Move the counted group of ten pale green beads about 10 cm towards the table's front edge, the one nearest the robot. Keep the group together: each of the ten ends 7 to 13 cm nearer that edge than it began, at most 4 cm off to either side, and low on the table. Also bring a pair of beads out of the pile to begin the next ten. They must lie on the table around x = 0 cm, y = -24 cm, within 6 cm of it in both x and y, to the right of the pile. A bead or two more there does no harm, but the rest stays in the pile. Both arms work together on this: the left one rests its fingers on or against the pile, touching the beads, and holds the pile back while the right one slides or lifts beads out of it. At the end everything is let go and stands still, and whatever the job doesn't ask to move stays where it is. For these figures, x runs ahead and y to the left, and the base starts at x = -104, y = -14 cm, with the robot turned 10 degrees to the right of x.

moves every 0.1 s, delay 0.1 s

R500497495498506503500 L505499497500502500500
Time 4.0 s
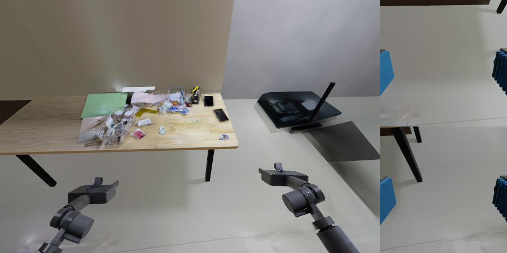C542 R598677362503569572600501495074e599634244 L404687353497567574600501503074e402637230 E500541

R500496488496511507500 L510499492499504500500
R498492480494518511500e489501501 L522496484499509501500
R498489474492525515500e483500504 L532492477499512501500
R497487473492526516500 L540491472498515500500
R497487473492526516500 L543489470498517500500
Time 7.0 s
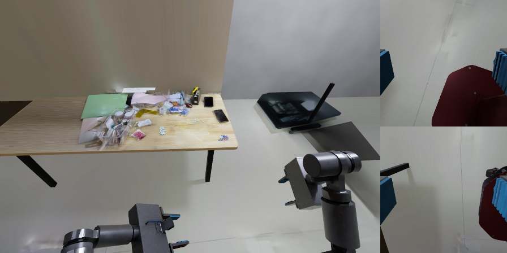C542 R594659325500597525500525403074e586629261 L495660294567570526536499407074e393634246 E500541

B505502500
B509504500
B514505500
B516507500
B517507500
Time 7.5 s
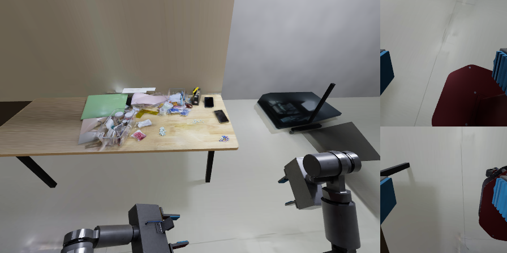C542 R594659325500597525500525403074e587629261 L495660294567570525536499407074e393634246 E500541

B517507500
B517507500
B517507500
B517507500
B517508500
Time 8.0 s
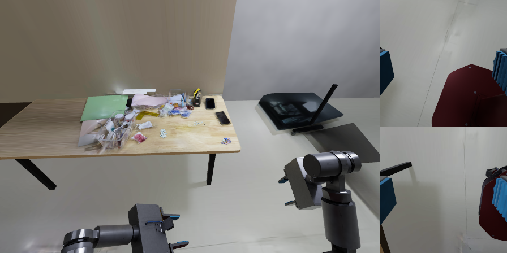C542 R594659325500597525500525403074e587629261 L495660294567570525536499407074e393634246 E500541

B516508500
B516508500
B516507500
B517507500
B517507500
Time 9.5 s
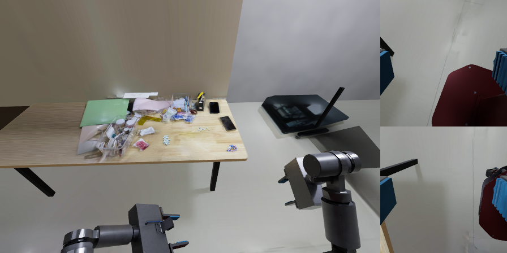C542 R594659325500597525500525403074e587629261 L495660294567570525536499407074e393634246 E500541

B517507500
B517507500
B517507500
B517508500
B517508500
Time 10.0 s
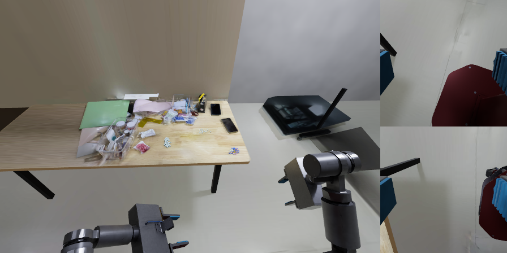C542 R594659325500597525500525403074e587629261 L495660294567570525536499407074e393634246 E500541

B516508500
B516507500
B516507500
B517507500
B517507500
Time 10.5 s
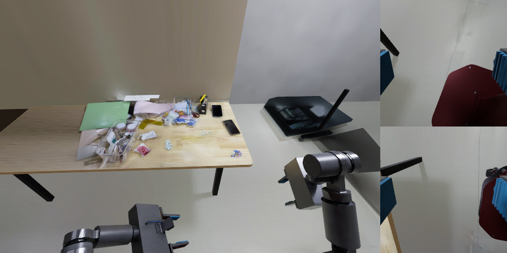C542 R594659325500597525500525403074e587629261 L495660294567570525536499407074e393634246 E500541

B517507500
B517507500
B517508500
B517508500
B517508500
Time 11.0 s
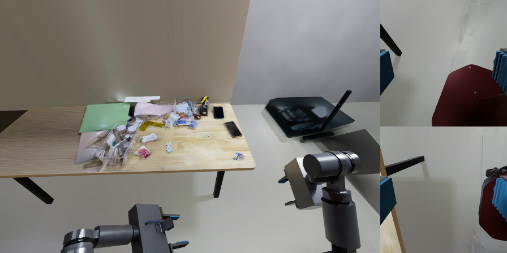C542 R594659325500597525500525403074e587629261 L495660294567570525536499407074e393634246 E500541

B516507500
B516507500
B516507500
B517507500
B517507500
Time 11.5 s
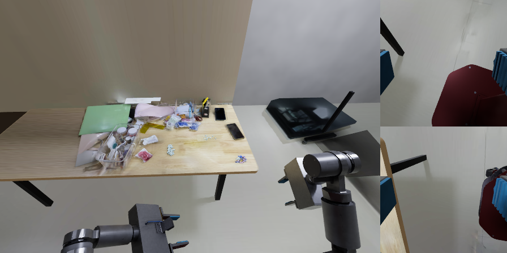C542 R594659325500597525500525403074e587629261 L495660294567570525536499407074e393634246 E500541

B517507500
B517508500
B517508500
B517508500
B517507500
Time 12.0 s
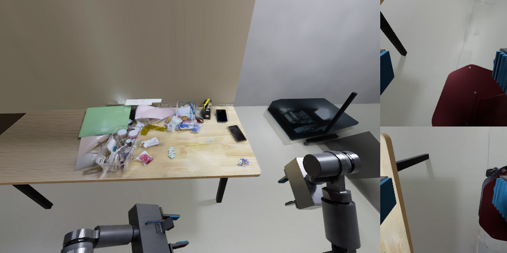C542 R594659325500597525500525403074e587629261 L495660294567570525536499407074e393634246 E500541

B516507500
B516507500
B516507500
B517507500
B517507500
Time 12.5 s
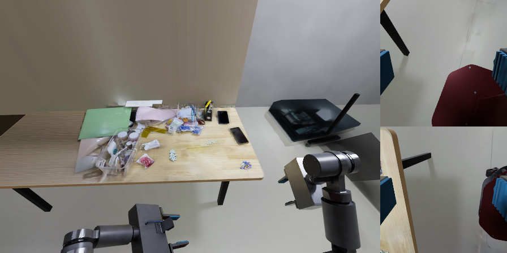C542 R594659325500597525500525403074e587629261 L495660294567570525536499407074e393634246 E500541

B517507500
B517508500
B517508500
B517508500
B517507500
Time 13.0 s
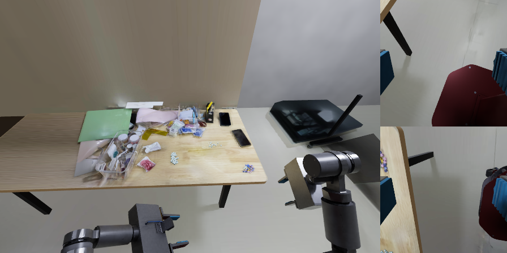C542 R594659325500597525500525403074e587629261 L495660294567570525536499407074e393634246 E500541

B516507500
B516507500
B516507500
B517507500
B517507500
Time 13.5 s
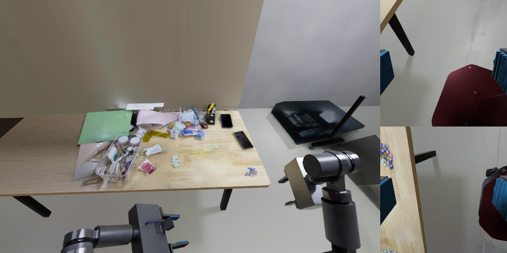C542 R594659325500597525500525403074e587629261 L495660294567570525536499407074e393634246 E500541

B517508500
B517508500
B517508500
B517507500
B516507500
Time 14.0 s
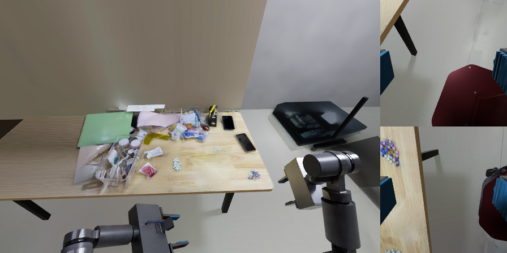C542 R594659325500597525500525403074e587629261 L495660294567570525536499407074e393634246 E500541

B516507500
B516507500
B517507500
B517507500
B517508500
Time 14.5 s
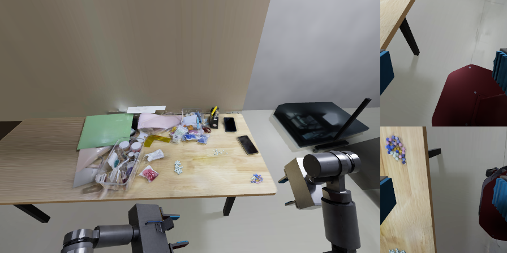C542 R594659325500597525500525403074e587629261 L495660294567570525536499407074e393634246 E500541

B517508500
B517508500
B517507500
B517507500
B516507500
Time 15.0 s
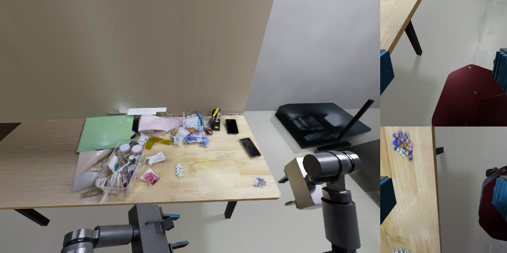C542 R594659325500597525500525403074e587629261 L495660294567570525536499407074e393634246 E500541

B516507500
B516507500
B517507500
B517507500
B517508500
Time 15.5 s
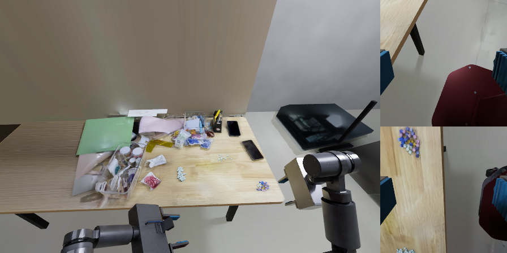C542 R594659325500597525500525403074e587629261 L495660294567570525536499407074e393634246 E500541

B517508500
B517508500
B517507500
B517507500
B516507500
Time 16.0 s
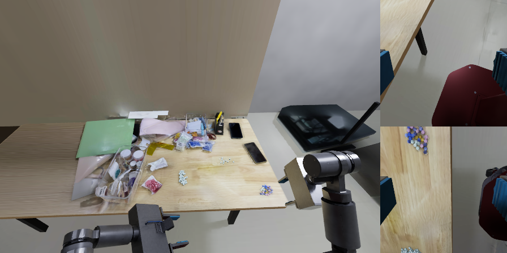C542 R594659325500597525500525403074e587629261 L495660294567570525536499407074e393634246 E500541

B516507500
B516507500
B517507500
B517508500
B517508500
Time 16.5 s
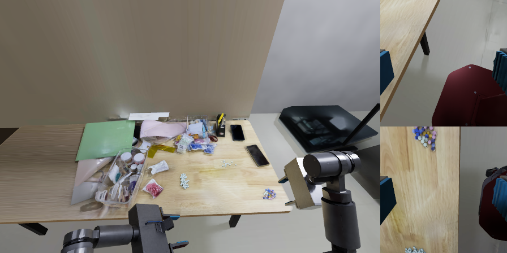C542 R594659325500597525500525403074e587629261 L495660294567570525536499407074e393634246 E500541

B517508500
B517507500
B517507500
B517507500
B516507500
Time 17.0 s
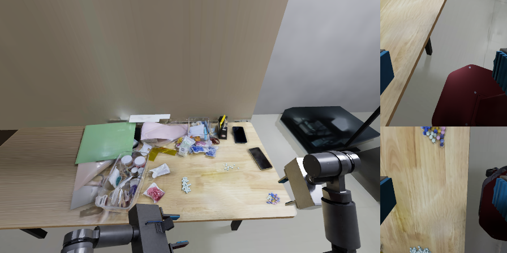C542 R594659325500597525500525403074e587629261 L495660294567570525536499407074e393634246 E500541

B516507500
B516507500
B517507500
B517508500
B517508500
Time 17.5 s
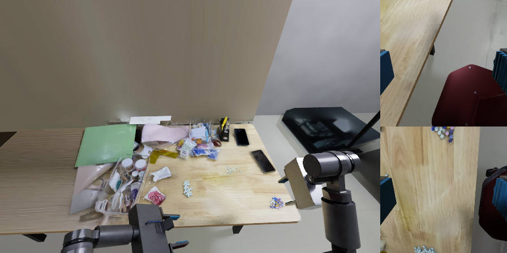C542 R594659325500597525500525403074e587629261 L495660294567570525536499407074e393634246 E500541

B517508500
B517507500
B517507500
B517507500
B516507500
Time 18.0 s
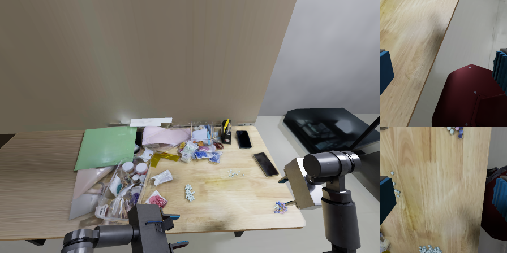C542 R594659325500597525500525403074e587629261 L495660294567570525536499407074e393634246 E500541

B516507500
B516507500
B517508500
B517508500
B517508500
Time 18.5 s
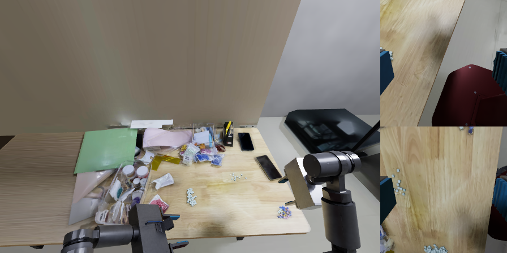C542 R594659325500597525500525403074e587629261 L495660294567570525536499407074e393634246 E500541

B517507500
B517507500
B517507500
B516507500
B516507500
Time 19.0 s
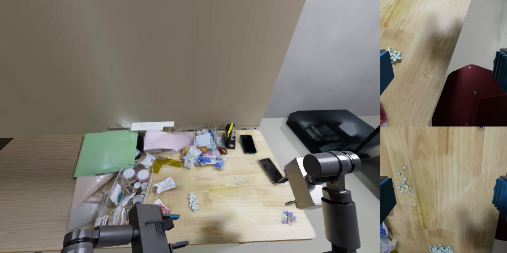C542 R594659325500597525500525403074e587629261 L495660294567570525536499407074e393634246 E500541

B516507500
B517507500
B517508500
B517508500
B517508500
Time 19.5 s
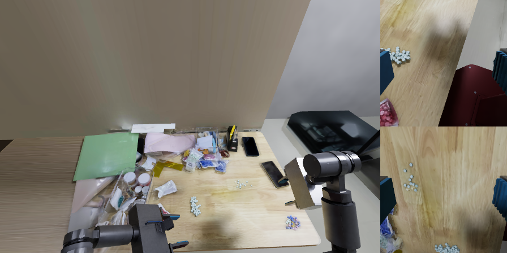C542 R594659325500597525500525403074e587629261 L495660294567570525536499407074e393634246 E500541

B517507500
B517507500
B517507500
B516507500
B516507500
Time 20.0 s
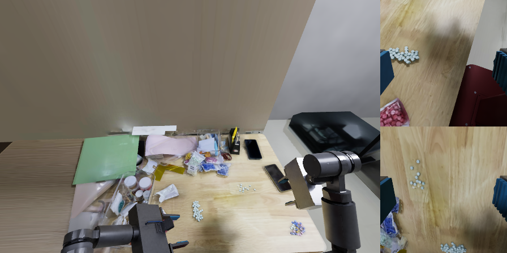C542 R594659325500597525500525403074e587629261 L495660294567570525536499407074e393634246 E500541

B516507500
B517508500
B517508500
B517508500
B517507500
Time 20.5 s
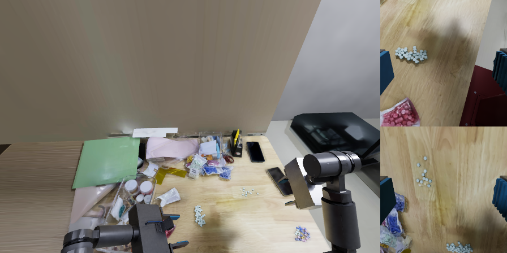C542 R594659325500597525500525403074e587629261 L495660294567570525536499407074e393634246 E500541

B517507500
B517507500
B517507500
B516507500
B516507500
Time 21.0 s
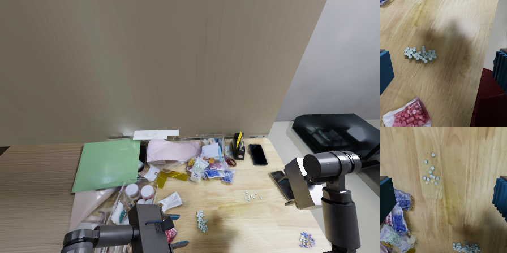C542 R594659325500597525500525403074e587629261 L495660294567570525536499407074e393634246 E500541

B516508500
B517508500
B517508500
B517507500
B517507500
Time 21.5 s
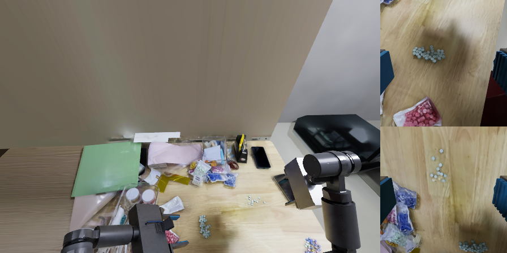C542 R594659325500597525500525403074e587629261 L495660294567570525536499407074e393634246 E500541

B517507500
B517507500
B516507500
B516507500
B512506500
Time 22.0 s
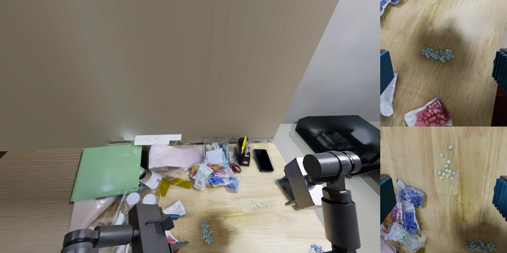C542 R594659325500597525500525403074e587629261 L495660294567570525536499407074e393634246 E500541

B507504500
hold
hold
hold
R498505504500500500494 L503503501
R496511508500500500494 L505507503
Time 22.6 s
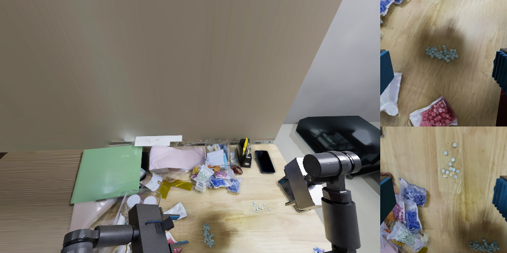C542 R594660326500597525500525403071e587629261 L495661294566570525536499407074e395634245 E500541

R492522515500500500482 L511515505e521507485
R489531521500500500484 L516521507e528509480
R487535523499499500478e505500499 L522528509
R487536524500500500482e507498503 L526534512
R488536524500500500477 L527535512500499500500e532503492
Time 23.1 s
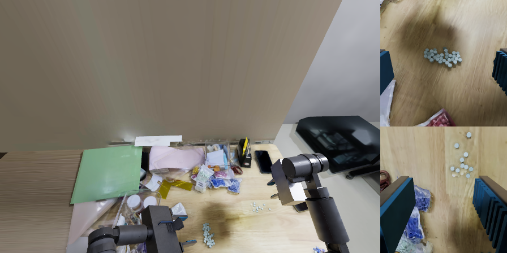C542 R588676337500597524500524403039e587629261 L505674298566571525536500407074e405637241 E500541

R488537524500500500482 L527534512e536502490
R488535524500500500472 L527534511
R488534523500499500476 L525532511
R490535517 L519530509
R493535510 L514528507
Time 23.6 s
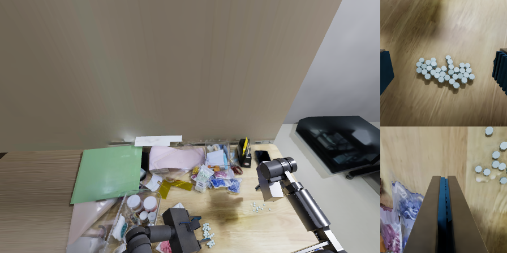C542 R583696348500597524501524403000e586627265 L517693304566571526537500407074e418637241 E500541

R497529503e505498503 L509523504
R499524499e506500500 L506519503
R501517494 L503515502
R500510491 L502510501
R500505491 L501507500
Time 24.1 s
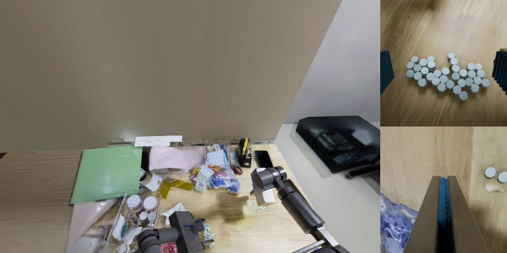C542 R581707347500597524501524403000e587627265 L520702305566571526537500407074e422636243 E500541

R500502491 L500505500
R500500495
hold
hold
hold
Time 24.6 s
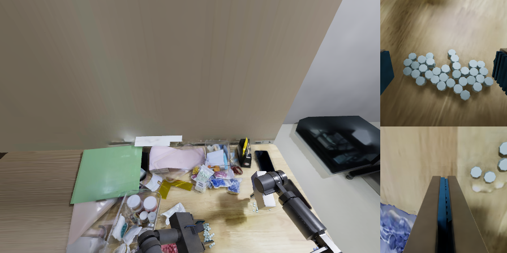C542 R581709345500597524501524403000e587628263 L520704305566571526537500407074e422636243 E500541

R501506499
R503512500
R502513500
R501512498
R500506493
R500502488
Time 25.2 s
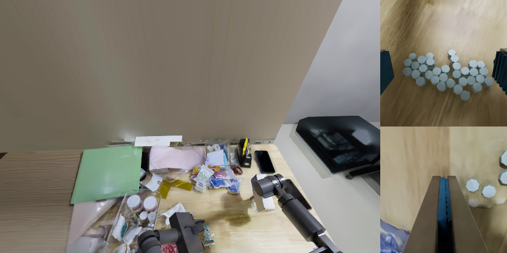C542 R582714344500597524501524403000e587628262 L520704305566571526537500407074e422636243 E500541

R500501482
R500500480
R501501478e509507479
R501500478e510507479
R501501478
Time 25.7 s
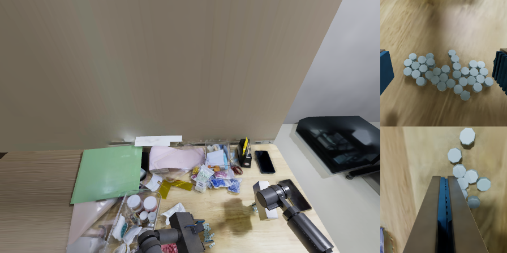C542 R582714334500597525501525403000e589633251 L520704305566571526537500407074e422636243 E500541

R500501478
R500500478
R500500478
R500500479
R500500478
